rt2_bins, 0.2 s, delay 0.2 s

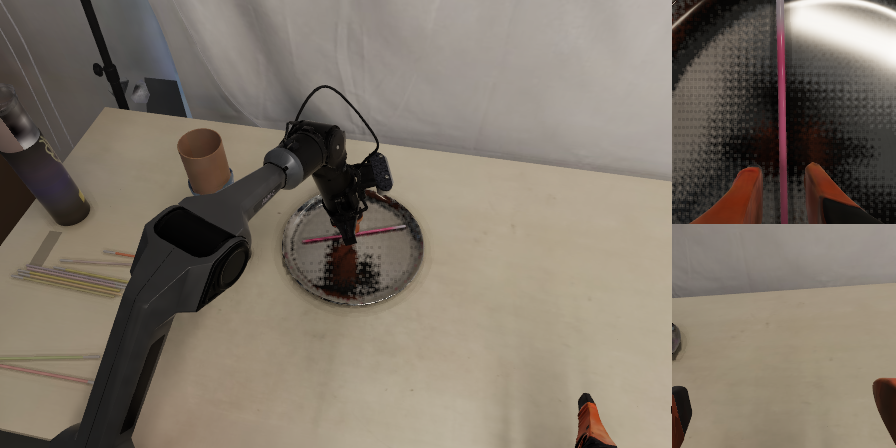R 174 -284 185, 97 5 -25, 4 -100 -5, 100. L 482 85 46, 12 -22 -97, -94 -34 -4, 18. Camera -24 16 725, 59 11 -80, 19 -98 0

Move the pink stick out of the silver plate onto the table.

0 128 128 128 128 128 128 0 128 128 124 128 128 128 209
